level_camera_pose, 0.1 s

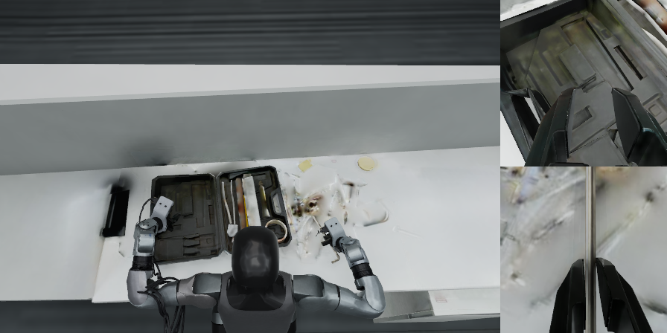R 319 1098 338, -22 85 49, 91 0 41, 10. L -256 998 392, 34 69 64, 89 -1 -46, 31. Camera 1144, 2 86 51, 100 -2 0
R580774334478585549591500541010 L436749348534569564589499454031

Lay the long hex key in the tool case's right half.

R572766340477584550592501539000 L436749348534569564589499454030
